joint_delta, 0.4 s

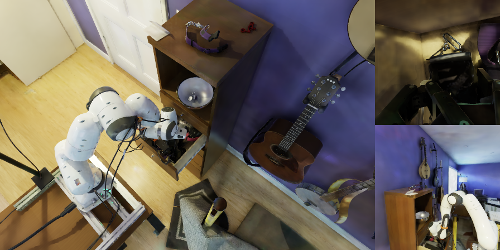R joints -14 33 1 -132 -45 145 37, 408 -156 -57, -26 -35 -90, 8 92 -38, 52. Camera 108 -554 1327, 33 31 -89, 69 -72 0

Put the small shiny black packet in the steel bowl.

R504320536415513450420460
